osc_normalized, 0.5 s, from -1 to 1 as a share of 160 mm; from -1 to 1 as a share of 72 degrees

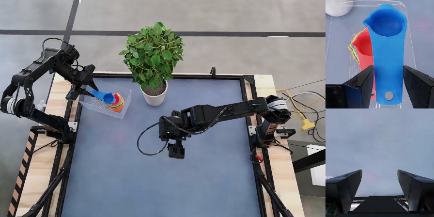R -40 -32 163, 0 36 -93, -100 5 2, 59. L 183 321 146, -22 -59 -77, -94 33 1, 32. Camera -314 1 1035, 43 0 -90, 2 -100 1

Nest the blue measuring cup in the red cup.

[0.000, 0.000, 0.000, 0.000, 0.000, 0.000, -0.50, 0.168, -0.062, -0.206, 0.007, -0.009, -0.008, 1.00]
